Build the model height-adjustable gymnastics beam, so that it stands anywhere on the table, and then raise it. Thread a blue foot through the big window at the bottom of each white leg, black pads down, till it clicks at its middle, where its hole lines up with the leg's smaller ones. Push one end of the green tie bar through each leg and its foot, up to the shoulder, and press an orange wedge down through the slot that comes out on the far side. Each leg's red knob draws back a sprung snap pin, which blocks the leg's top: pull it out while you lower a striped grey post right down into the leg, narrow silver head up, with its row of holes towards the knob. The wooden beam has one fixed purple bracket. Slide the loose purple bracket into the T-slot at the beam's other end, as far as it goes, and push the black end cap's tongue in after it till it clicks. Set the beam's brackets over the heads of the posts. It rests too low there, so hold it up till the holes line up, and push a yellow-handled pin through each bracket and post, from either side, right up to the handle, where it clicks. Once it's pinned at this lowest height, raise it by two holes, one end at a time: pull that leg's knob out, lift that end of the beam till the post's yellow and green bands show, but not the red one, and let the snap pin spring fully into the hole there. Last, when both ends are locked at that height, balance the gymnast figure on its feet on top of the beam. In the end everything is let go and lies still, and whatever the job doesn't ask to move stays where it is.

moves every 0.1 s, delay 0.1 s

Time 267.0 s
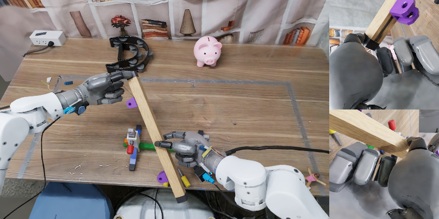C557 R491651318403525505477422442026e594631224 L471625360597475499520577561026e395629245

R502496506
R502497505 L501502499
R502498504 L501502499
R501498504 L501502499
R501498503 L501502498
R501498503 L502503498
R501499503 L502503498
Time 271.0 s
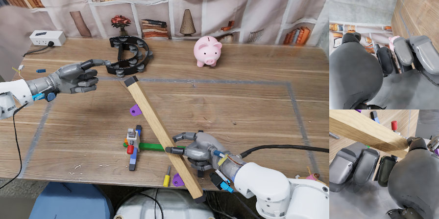C557 R500646312405531500479433429026e606618216 L449621368597475499521577560038e388620251

R507493494506496497490 L475502499
R507493495506495497490 L475503498
R508492494509493495490 L469502495
R509492495509493495490 L466503497
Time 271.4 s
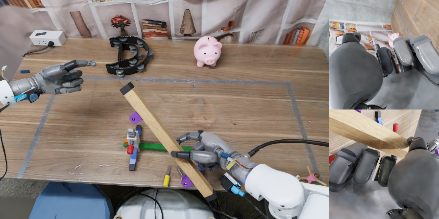C557 R503644309407537495481442421026e612609213 L437622367597475499521577560038e384616250

R508492494510492494490 L482501499
R509491496513490491490 L494501500
R509491497513489490490
R508491498513490490490
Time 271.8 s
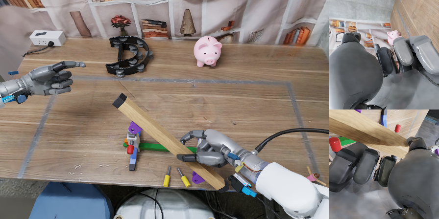C557 R506641307413549489487457411026e616600212 L431622367597475499520577560038e382614250

R507492500512491489490e502492498
R506493501512491488490e501496501
R503491503512491488490
R503491503512491487490
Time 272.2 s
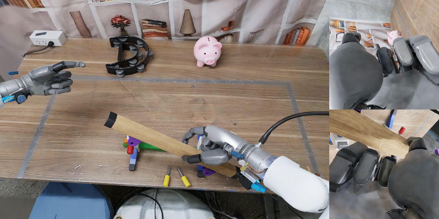C557 R509639306425565487495474403026e617595212 L431622367597475499520577560038e382614250

R502491505512492486490e503492513
R500492507512494486490e502494516
R497493509511495486490
R496494510511496485490
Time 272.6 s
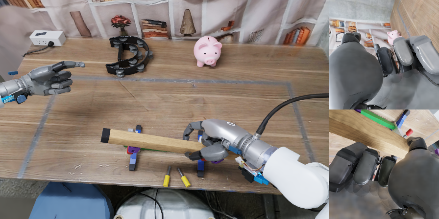C557 R510637308442581491501490401026e619591219 L431622367597475499520577560038e382614250

R495496517511499483490e496502550
R494498521511501482490e484546555
R484503523506503487490e472564565
R477503523503504490490e464556573
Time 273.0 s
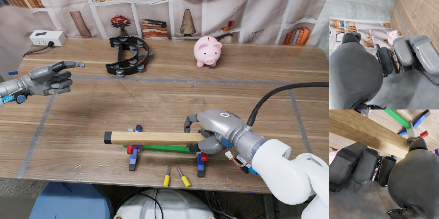C557 R512637315460592501500502400026e618590234 L431622367597475499520577560038e382614250

R475503521501505492490e461542574
R476504517499504494490e463526566
R481507512498503495490e469514552
R490508505499502497490
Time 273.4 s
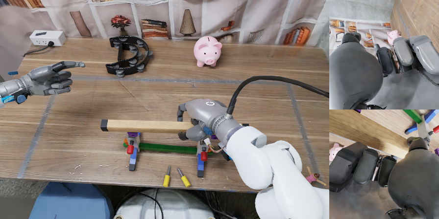C557 R506638323469595505494504400026e608604254 L431622367597475499520577560038e382614250

R497507505499502498490
R497502508499502500490
R497500510499503500490e490511505
R498500510500503500490e489513503
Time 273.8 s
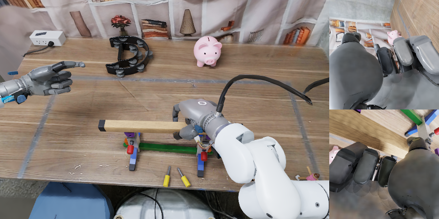C557 R504641325472596503492501400026e604606261 L431622367597475499520577560038e382614250

R498503508499503501490
R499502507499503501490
R499498506
R499497505e497504500
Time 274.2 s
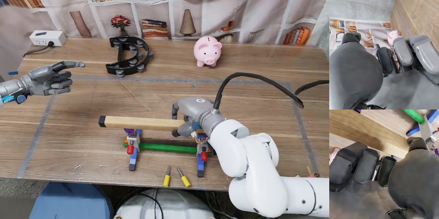C557 R503642327471596502489499401026e600609262 L431622367597475499520577560038e382614250

R500497503e498504498
R500498502
R500498503
R500497503
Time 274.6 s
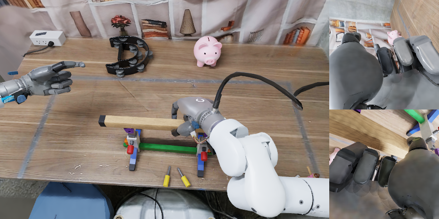C557 R503642328471596502489499401026e600610262 L431622367597475499520577560038e382614250

R500497502
R500498502
hold
hold
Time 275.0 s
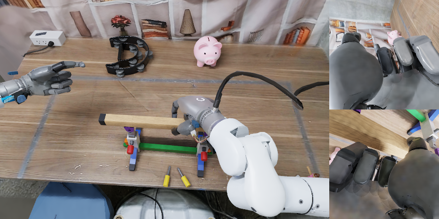C557 R503641328471596503488500401026e600610262 L431622367597475499520577560038e382614250

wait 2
R500503500500500501490
R501506500500500503490
R502509499499500503490
R504508500500500503490e501518474
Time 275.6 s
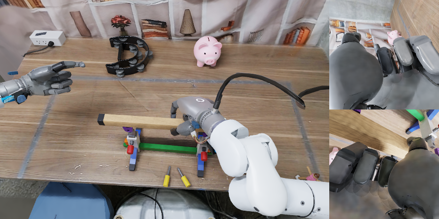C557 R502643328469595503489500401026e600612259 L431622367597475499520577560038e382614250

R502504501e499514482
R502503500
hold
hold
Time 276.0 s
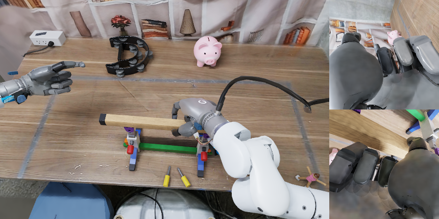C557 R503644329467594504489500401026e600616253 L431622367597475499520577560038e382614250

R500502498
R500502498
hold
hold
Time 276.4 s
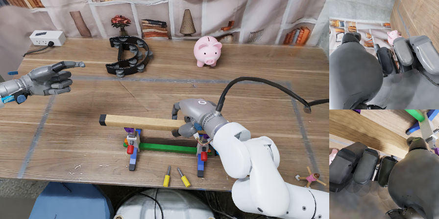C557 R503644328467594503489500401026e600616253 L431622367597475499520577560038e382614250

hold
hold
R500500500499500501490
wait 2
R500503501e494512491
R500506500e493515488
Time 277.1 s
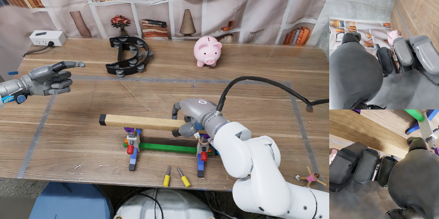C557 R503644328466594504489500401026e600617252 L431622367597475499520577560038e382614250

R500509498
R501508500
R500507501
R500507500
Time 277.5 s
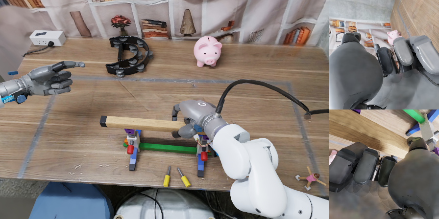C557 R503647328466594503489500401026e598621249 L431622367597475499520577560038e382614250

R500508500e495510490
R500508500e494511489
R500508499
R501507500
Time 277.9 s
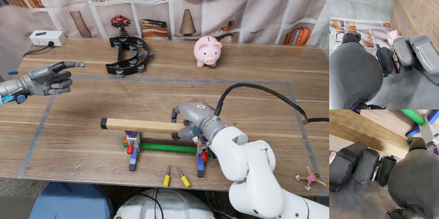C557 R503650328466594503489499401026e597623246 L431622367597475499520577560038e382614250

R500507501
R500508500
R500507500
R500506500e495507493
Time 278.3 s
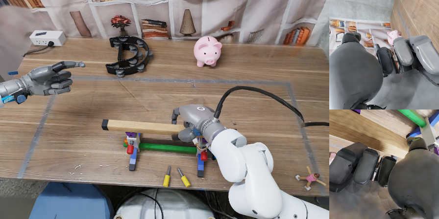C557 R503652328466594503489500401026e597624244 L431622367597475499520577560038e382614250

R500505499e495507494
R500500500500500500490
hold
hold
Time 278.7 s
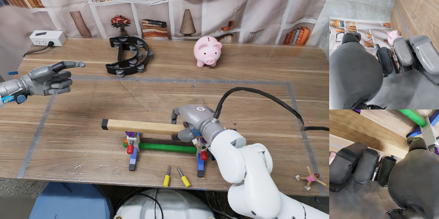C557 R503652329466594504489501401026e596625242 L431622367597475499520577560038e382614250

hold
R500500500500500500517
R500500500500500500517
R500500500500500500514
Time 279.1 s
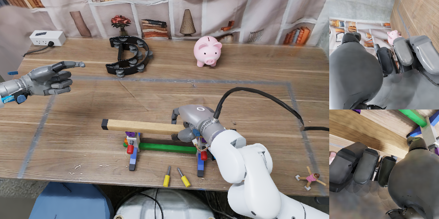C557 R503652329466594504489501401031e596625242 L431622367597475499520577560038e382614250

hold
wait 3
R500499500
R501498500
R506484499
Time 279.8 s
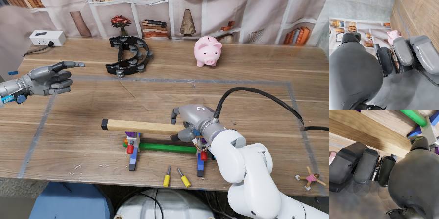C557 R503652329466594504489501401037e596625243 L431622367597475499520577560038e382614250

R511471499
R509472502
R505483502
R502495500e498503498
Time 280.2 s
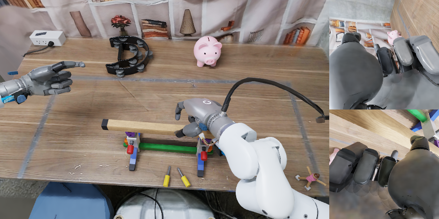C557 R506643328466594504489501401037e598622245 L431622367597475499520577560038e382614250

R501498500e497504497
hold
R501502500
R501502500
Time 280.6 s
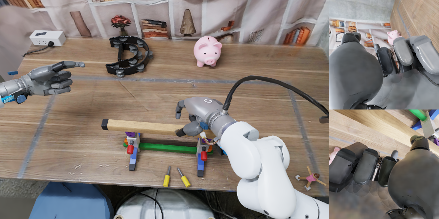C557 R506642328466594505489501401037e598623244 L431622367597475499520577560038e382614250

R501502500
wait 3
R501496496503494496500
R502491492507489491500
R502488490510487489500
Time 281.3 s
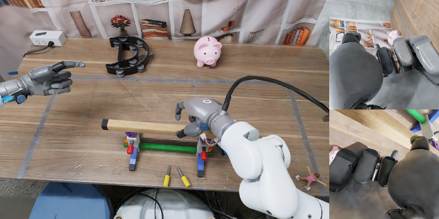C557 R507642327470595505495503400037e600621244 L431622367597475499520577560038e382614250

R499490488510486489500
R498495485510486488495
R497498484510487488495
R495503480509486489500
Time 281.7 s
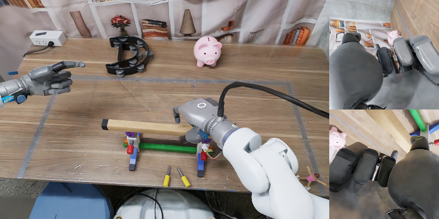C557 R507640322485598514515516402036e606614242 L431622367597475499520577560038e382614250

R494506479508486489500
R494510478508486489500e507494490
R493513476508486489500
R494517475508486489500
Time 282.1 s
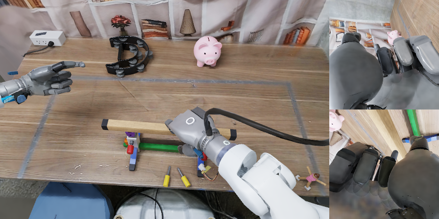C557 R505642315498597525537524410035e610610240 L431622367597475499520577560038e382614250

R492519475508486489500
R492522474507486488500
R492523474507486488500
R493525476507486489500
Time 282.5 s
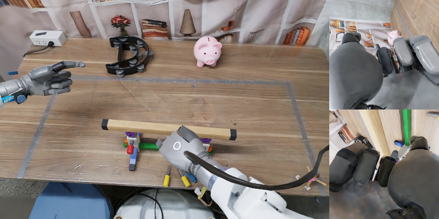C557 R502649307509592538558527423035e611609236 L431622367597475499520577560038e382614250

R493528477507487489500
R494530478507487488500e496511486
R492531478506486488500
R494530482507487488500
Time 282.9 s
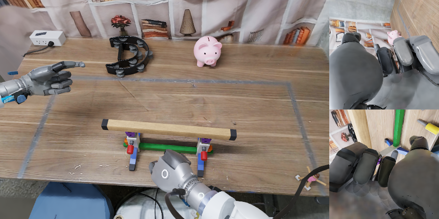C557 R499659299515585551576523439035e610612231 L431622367597475499520577560038e382614250

R495530484508487489500
R495531484507486489500
R496531486506487489500
R497519492504492493500
